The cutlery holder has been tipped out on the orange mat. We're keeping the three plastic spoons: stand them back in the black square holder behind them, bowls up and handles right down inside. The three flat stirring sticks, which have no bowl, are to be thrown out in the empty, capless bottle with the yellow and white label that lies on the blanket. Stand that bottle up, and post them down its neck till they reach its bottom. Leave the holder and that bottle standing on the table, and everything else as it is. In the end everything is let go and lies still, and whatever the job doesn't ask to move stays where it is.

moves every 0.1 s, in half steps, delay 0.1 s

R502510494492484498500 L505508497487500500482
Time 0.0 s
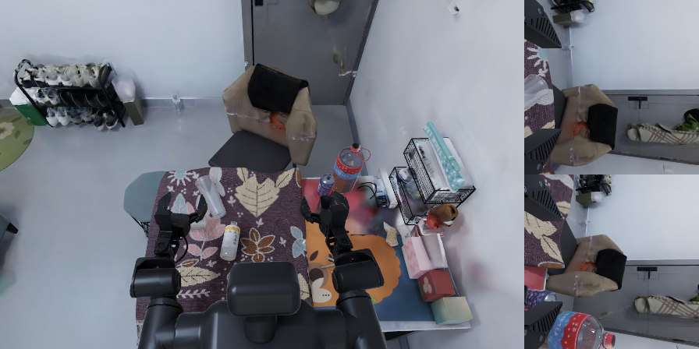C557 R550747393480527594598501521108e570775269 L435744392507522597600501492108e431779266

R502522486487470496500 L510514495475500501482
R521520487488470492500 L514502496479502502485
R517512493491484495500e566480509 L511492499487500502492
R516512494492484493500e572474511 L507502498480498504500e372454564
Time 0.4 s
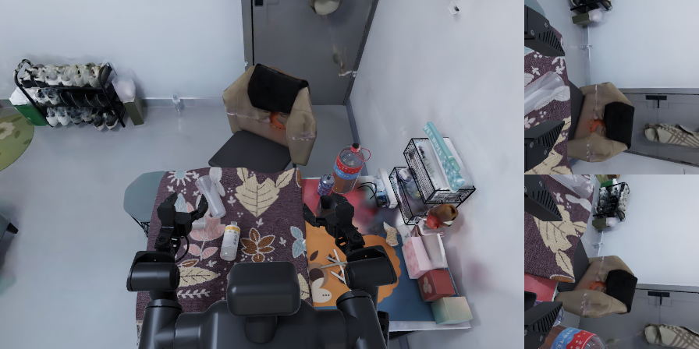C557 R550752390462536585592502540108e582772272 L438748390509536593600500491090e427778278

R512520487488470492500 L500514494467498505500e338432574
R518526482484468489500 L496516486457498504500e313406580
R518528480483470487500 L492518477449496503500e295382576
R515528479484468485500 L484530468437492502500e300360576
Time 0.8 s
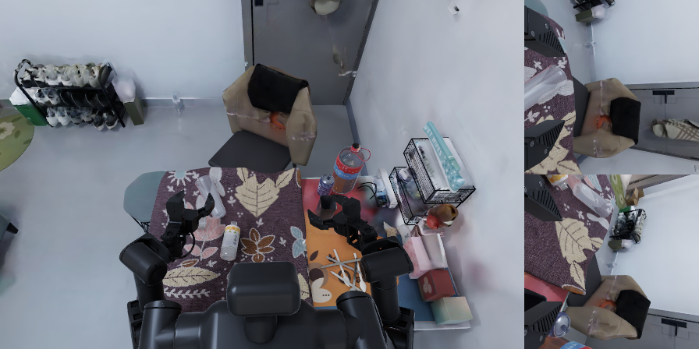C557 R551757385447548570580502560108e599764274 L444749393510542590599503488090e412771284

R515530479486468483500e593426503 L476544461428490503500e312346575
R514534475484468483500e587420501 L468558461423488506500e336340572
R515540471482468482500 L463568464422486510500e369346567
R512538472485468481500 L467566471430486512500e403356559
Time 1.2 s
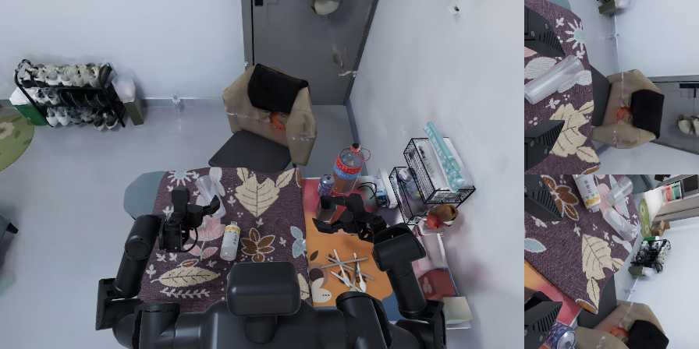C557 R553762380438560550563501578108e615750276 L447753388511567573599498487090e392754294

R512540468485470479500 L484552483448492512500e439380549
R510538466486470477500 L505536491464498508500
R510538466487470475500 L517532491469500505500
R512540466489470476500 L515532492471500506500
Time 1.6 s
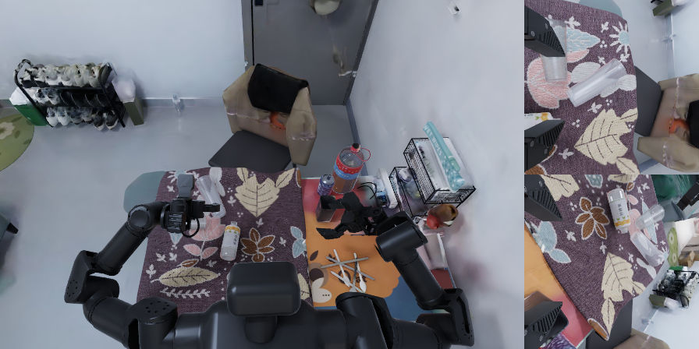C557 R554770373439574529544501590108e625735279 L447762384505588548600499491090e382733304

R511538464489470474500 L516534490469500505500
R512540462490472472500 L516534490469500505500
R512538462492472472500 L517536493471500506500
R512538460493472473500 L521540492469500505500
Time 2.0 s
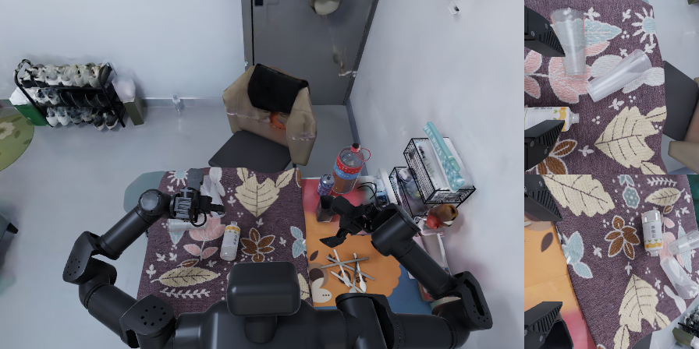C557 R556777366450586512525501597108e629722284 L451770381503596527600500490090e384724313

R513538458494472471500 L522544488469500505500
R509536455497472470500 L522544490469500505500
R507534454499472468500 L525548487469500505500
R506536454498474470500 L525552487469500505500
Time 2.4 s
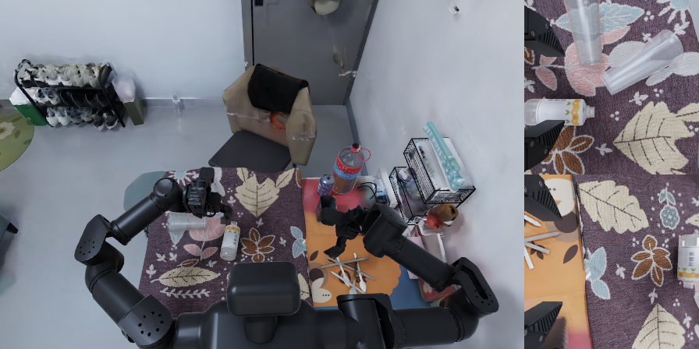C557 R560785357469595502506500600108e630716288 L457779378501600504599500490090e391719322

R499534454500476473500 L525556485472500504500
R500530458501480475500 L522552488475500505500
R496524465501484484500 L516540490480500504500e538486528
R495518474500488487500 L512532493487500502500e530482524
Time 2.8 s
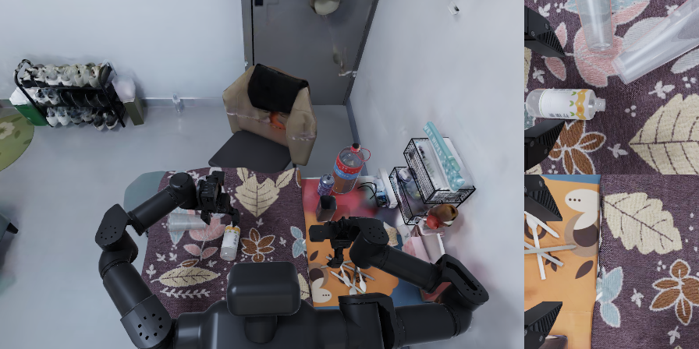C557 R561792349487599499492500600108e628719291 L463789375499599485599500489090e400718329

R498514479500490487500 L507526496491500503500
R497512482500492492500 L510524495491500503500
R498510485502494494500 L509518497491500502500
R500508487502496494500 L506518493494500500500e517478513
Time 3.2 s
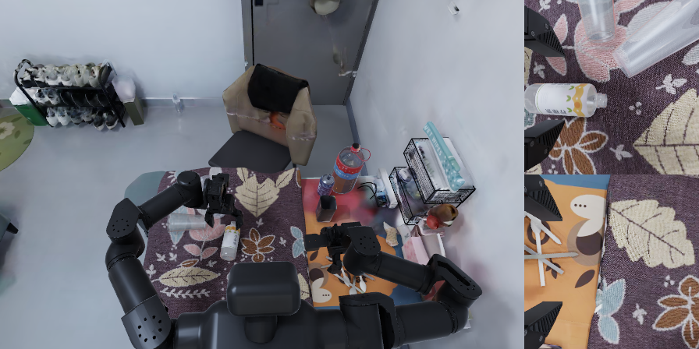C557 R561794346493600499487500599108e627721292 L465793374498598480599500489090e404717333

R500508487500496494500 L504516493494500500500e515472513
R497506489499494496500 L498512499494500505500
R497506491499494496500 L505514497
R500506492502496494500 L512516493494500498500e513538498
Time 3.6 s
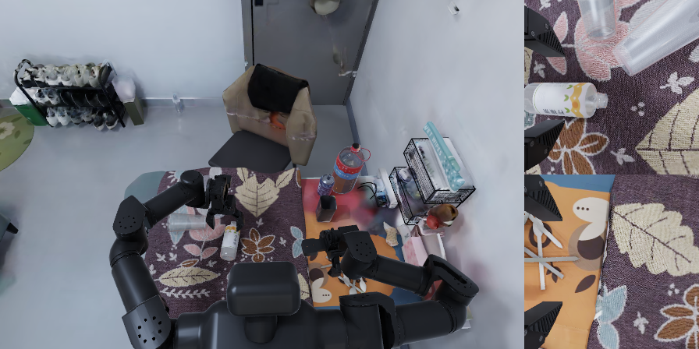C557 R562796344498600499483500599108e627723293 L466796373497597476599501489090e407717334

R497504495 L507506498
R495502496 L505504497
R496500499
R498500499
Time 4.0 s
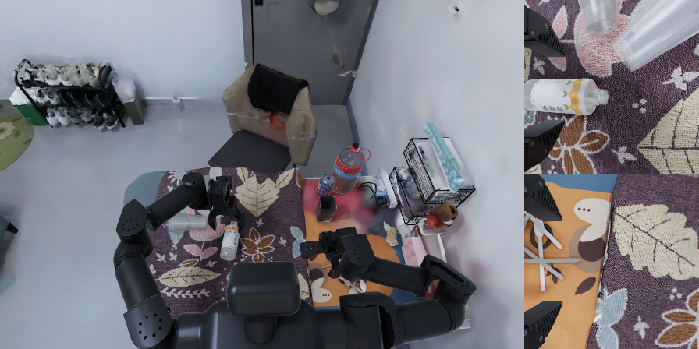C557 R562796343500600500483500599108e627723293 L467797373497597475599500489090e409721334

hold
R500502500500500500460 L506504495
R500506500499500502460 L509508492
R500510500498500501460 L511510491
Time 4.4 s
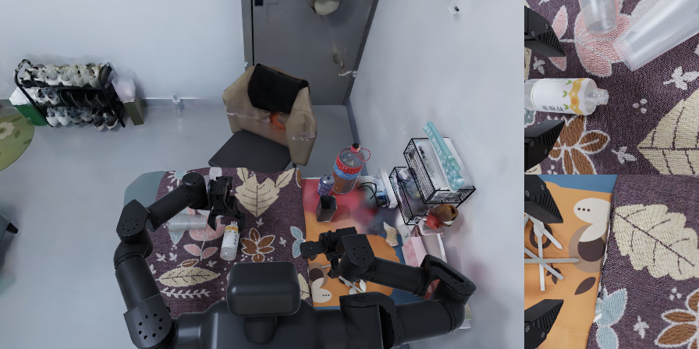C557 R561797343499600500482500598088e627724293 L467798372496597474599501489090e409720334

R504512499498500499460 L511510491e504474507
R502512499500500500460 L511510491e503466509
R501510496500500500460 L499504498
R502508499499500498473 L502506494499502502490
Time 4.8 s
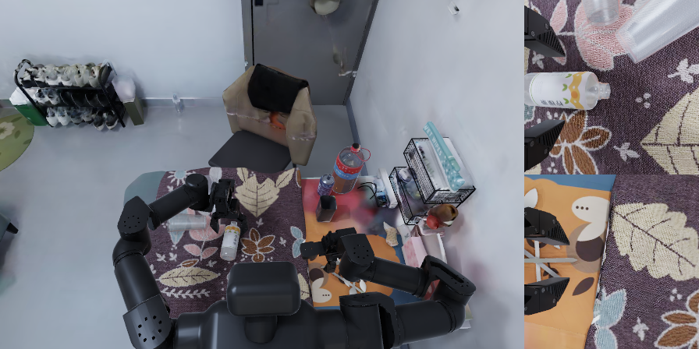C557 R561798343499600499482500598035e627724293 L469799371497597474599500489090e409717335

R504510499501500498486 L504510495500502500490
R500512500500500500495e501494502 L504514493500500500492e505476506
R503512497 L505516491e504474507
R506508502 L499510496
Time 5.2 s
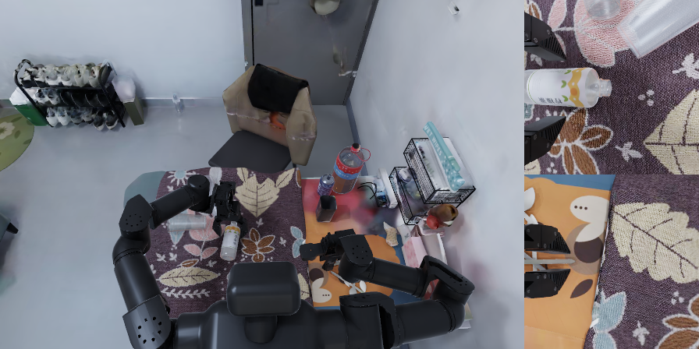C557 R561800343499600499482501598022e626724293 L470801370498596474599499489081e409716335

R504506501 L499508496
R502508499 L501510496
R502510499 L499514496
R502512499 L500516494e503492503
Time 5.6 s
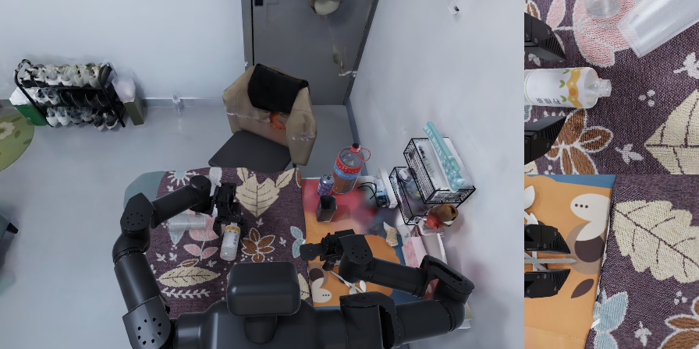C557 R562802343500600500482500598022e626724293 L470803369497597474599500488081e410715336

R502512499 L500516494e505492504
R501512498 L497514497
R501510498 L499510498
R501510498 L502512494
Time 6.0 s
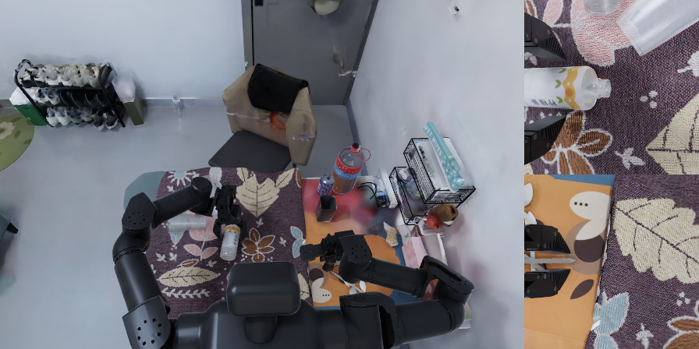C557 R562804343500600500482500598022e626724293 L470806368497597474599500489081e410714336

R501510498 L502514494
R501512496 L500516494
R501512498 L500518494
R501512496 L500518494
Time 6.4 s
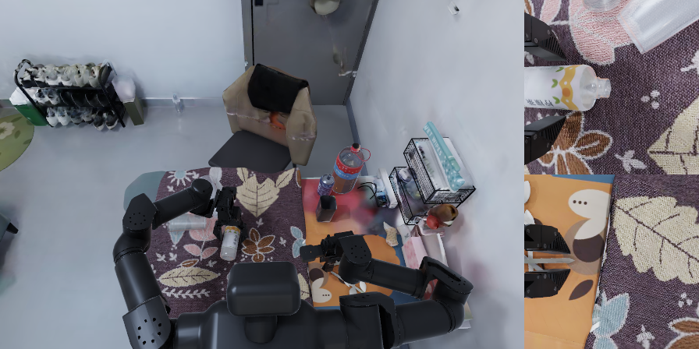C557 R562805343500600499482500598022e626725293 L470809368497597474599500489081e410716336

R501510498 L499512496
R501512498 L501506498
R500516500
R501514498
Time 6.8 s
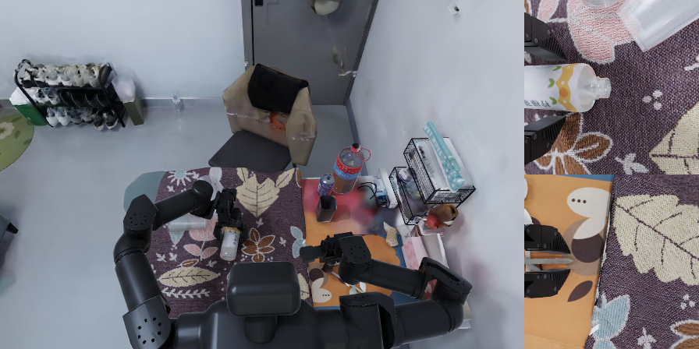C557 R562807343500600500482500598022e626726293 L470810367497597474599500488081e410716336

R501514498
R501514498
R501512498
R501508498
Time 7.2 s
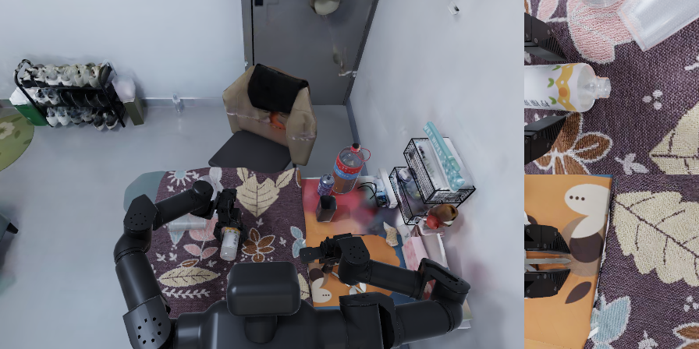C557 R563810343500600499482501598022e626726293 L470810367497596474599500489081e410716336

R501508498
R501506498
R501506498
R500506500
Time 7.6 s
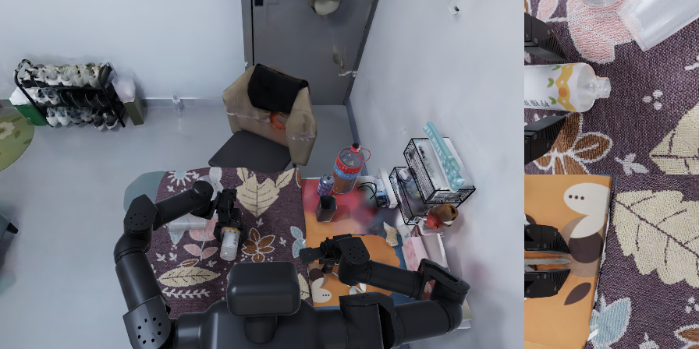C557 R563810343500600499482500598022e626727292 L470810367497596474599500489081e410716336

R500506500
R500506500
R501506498
R499506498
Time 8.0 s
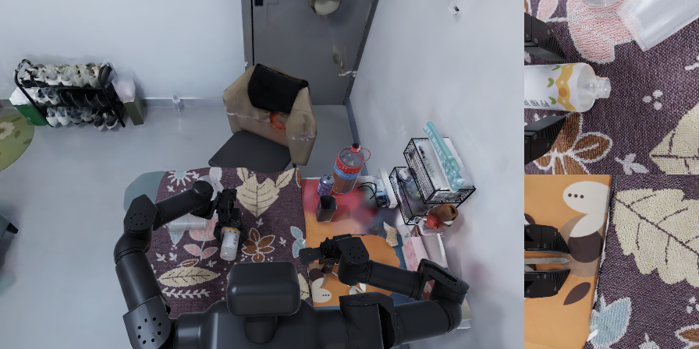C557 R563811343500600499482500598022e626727292 L470810367497596474599500489081e410716336

R501506498
R501506498
R501506498
R501506498
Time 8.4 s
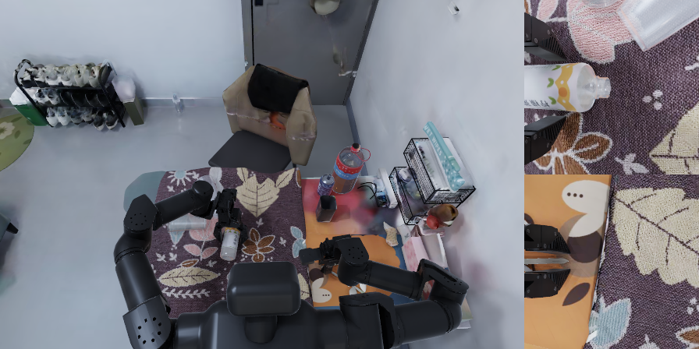C557 R562812343500600499482500598022e625727292 L470810367497596474599500489081e410716336

R501506498
R501506498
R501506498
R500506500
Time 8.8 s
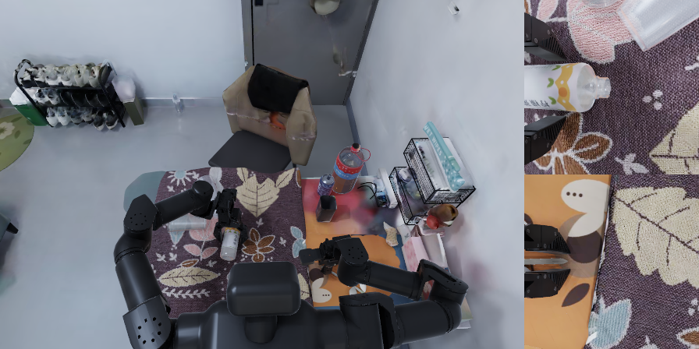C557 R563813343500600499482500598022e625728292 L470810367497596474599500489081e410716336

R500508500
R500500500
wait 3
R500500500500500500477 L500500500500500500476
R500500500500500500477 L500500500500500500476
R500502500500500500485 L500500500500500500481
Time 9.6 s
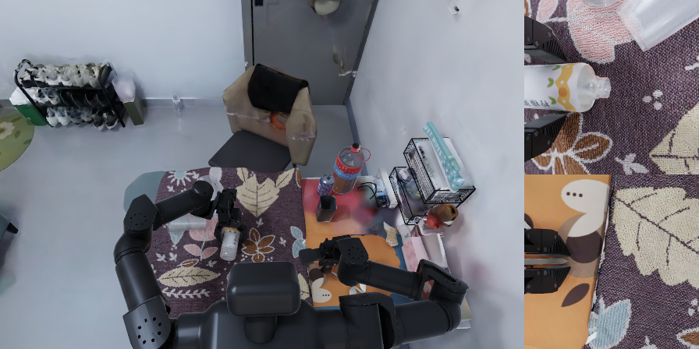C557 R562812343500600499482501598008e625728292 L470810367497596474599500489064e410716336

R500502500500500500493 L500500500500500500492
R500502500500500500493 L500500500500500500494
R500502500500500500493 L500500500500500500494
L500500500500500500494
L500500500500500500504
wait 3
R499472502 L502454501502502499506
R499444502 L505410504506502500500
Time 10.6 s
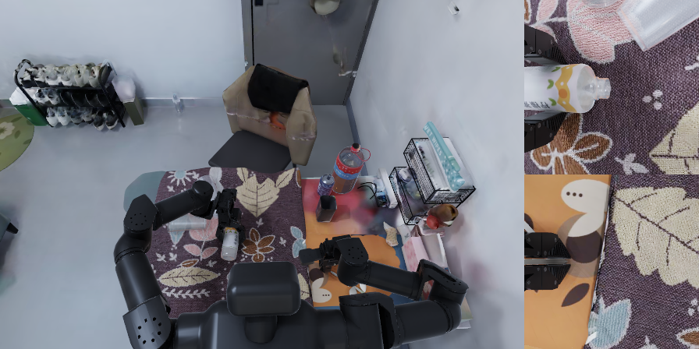C557 R562812342500600499482501598008e626727292 L470809367497596474599500488063e410715336

R492426514502502509493 L518412518521508498500
R484424520501504517493 L530438524531516495500
R481424530502506521493 L535466517531518493500
R477430529499506523493 L534480519532516491500
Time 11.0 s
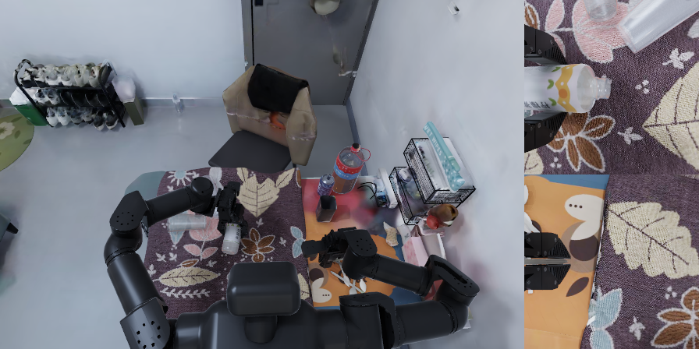C557 R559799344491600497484502599008e628721292 L474796370497599489598501482063e405709334

R489456524500504515493 L523490507519510493500
R488458526501506517493 L523490507519510493500
R477448522497508524493 L528492517530514492500
R491460524500506515493 L522492504519510493500
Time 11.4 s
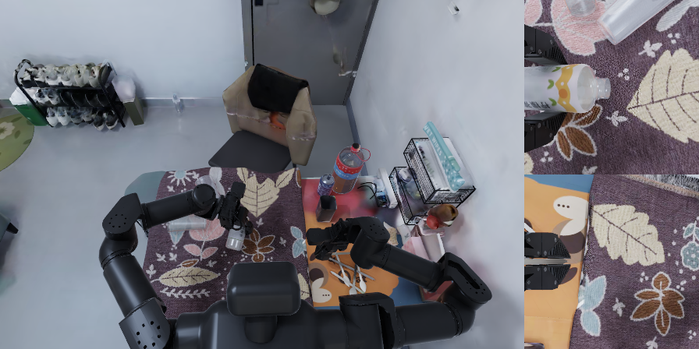C557 R553787348473596495488502599008e630714291 L480794375502599512596501472063e402709332

R487460523501504517493 L524492503517510493500
R475448522499506525493 L528492517528512492500
R491462522500506515493 L522494504517510493500
R489462522499506516493 L522494502515510492500
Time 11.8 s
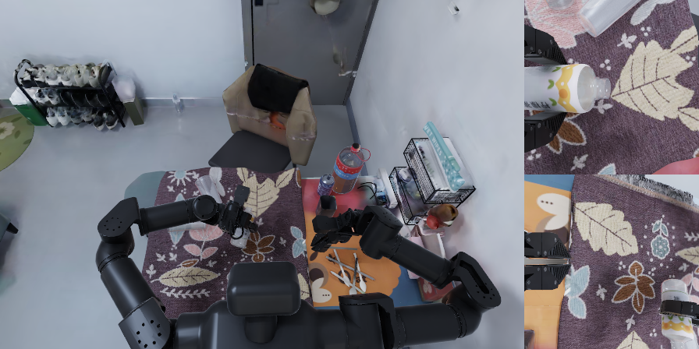C557 R550778353460592496492501600008e631710290 L485793376508597524594501465063e399710330

R475450522499506525493 L526490518526514489500
R489464522502506515493 L521494506517510491500
R488464519500506515493 L520494504517508491500
R474450524499508525493 L529490515527512487500
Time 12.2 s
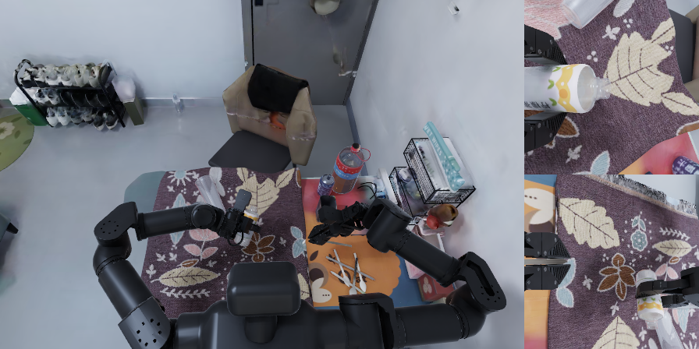C557 R545770355447585496495502600008e631707289 L489791380517590539591501458063e397713328

R485462523501506517493 L520496504515510492500
R487464521500506515493e501502498 L518498503513510491500
R473450521499508523493 L525492514525512487500
R481462521501506517493 L516498503516508490500
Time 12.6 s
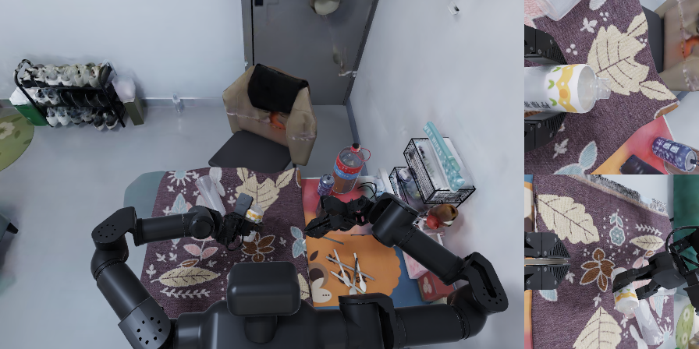C557 R539760360434575500501501600008e631706289 L494789383528581552587501451063e394716326

R484464520502506515493 L519502499514510489500
R472450525501508523493 L525494516523512486500
R480462519501506517493 L516502503514508489500
R479464521501508517493 L518500503514510489500
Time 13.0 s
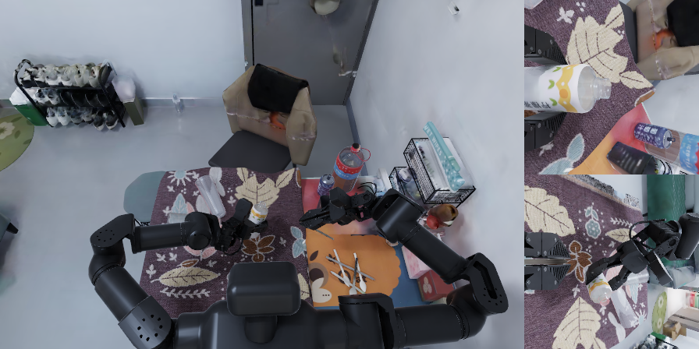C557 R535752364425566503505501600008e631707289 L499789384538572558583501445063e392720323

R469450526501510523493 L525492514522512484500
R479462521501508517493e497524503 L515502507514508488500e491530483
R477460522504508516493 L513506506512508489500e493532483
R467450526504512522493 L523494515520512483500
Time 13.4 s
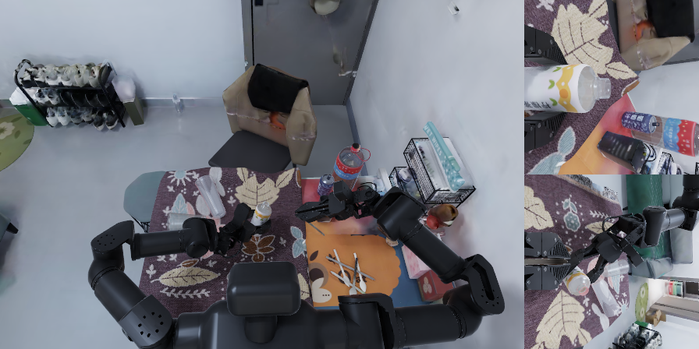C557 R530744369417555509512501599008e631710290 L504788387550559563578501437063e391725320

R475460520503508518493 L515498513514506488500
R475462520504510516493 L512504510512506489500
R466450529504514520493 L525494514520512483500
R471460519504508516493e490536512 L516502511514508488500
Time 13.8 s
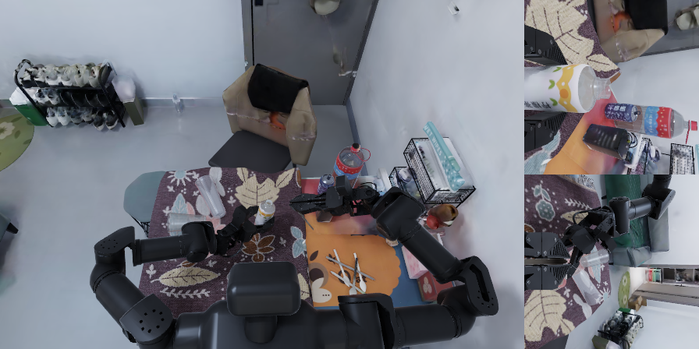C557 R524735375411543518521501598008e629716291 L509785390561543566573501431063e391730318

R471458520504510516493 L514508508512508487500
R464448529505514518493 L525500514518512480500
R469456520506510514493 L516512511513508485500
R469458520506510514493 L504534507504502493500
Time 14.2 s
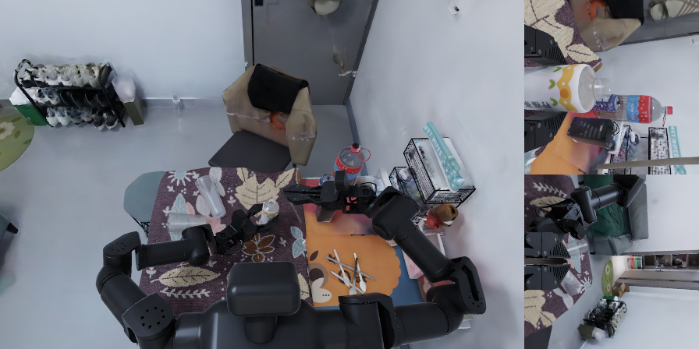C557 R518727380409532527529501596008e626723294 L513786391570529565568501427063e394736318

R463452526507514519493 L502546507504502495500
R467460519506510514493 L503544503
R465460519506510514493 L498534501
R465456525506512514493 L499518502
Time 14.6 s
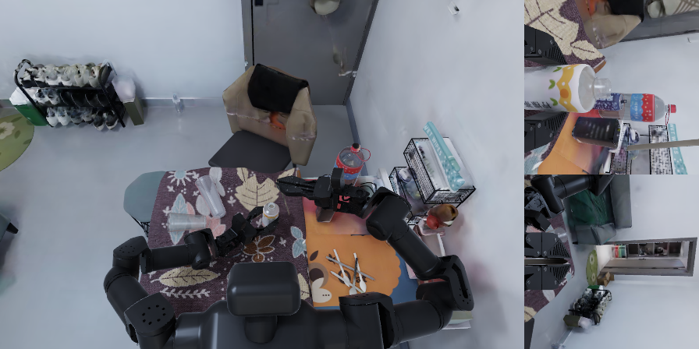C557 R512718386410521537538501592008e623729298 L514793392571526565567500426063e397741317

R465458519507510512493 L499516502
R471466514505508510493 L500508500
R474474511504504507493 Le498508493
R479482508503502505493 Le498508493
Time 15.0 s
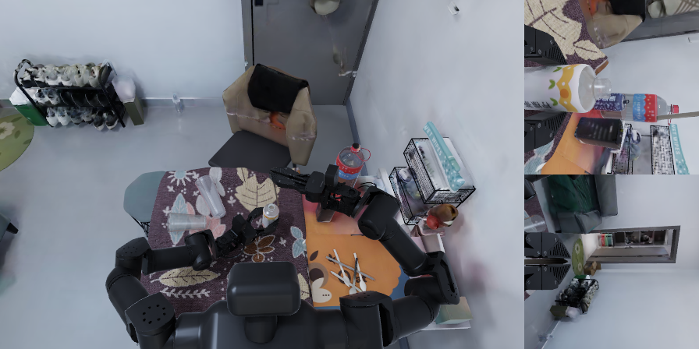C557 R506712389411513543544501590008e618734302 L514795392572526565567500426063e398743317

R484484510503504503493
R487488509e483516516
R488488505501502502493e483514514
R489484507
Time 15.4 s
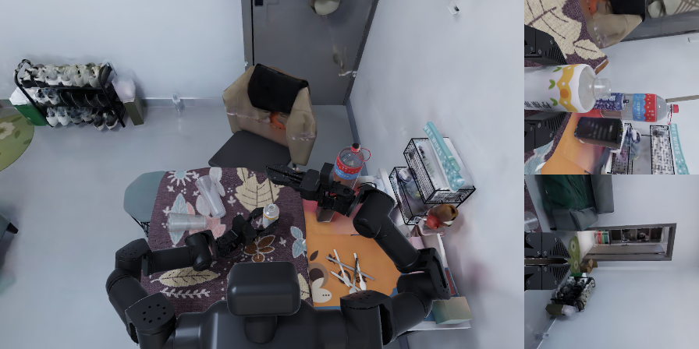C557 R503710391411511545546501589008e615737305 L514795392572526565567500426063e398743316

R489486507503502503493
R489488507
R493494502501502502493
R499496502
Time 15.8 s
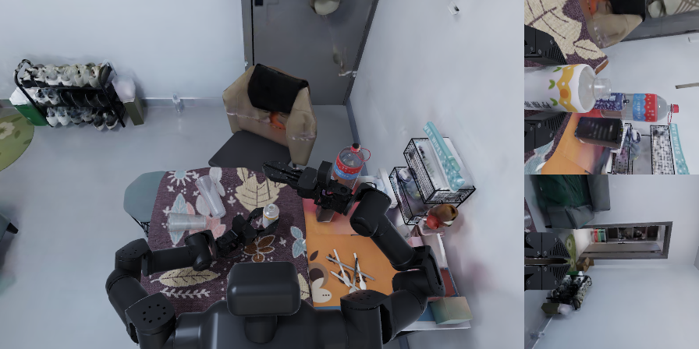C557 R502708392412509547547501588008e613738307 L514795392572526565567500426063e398743316

hold
hold
hold
R502524499
R507544498501500502493
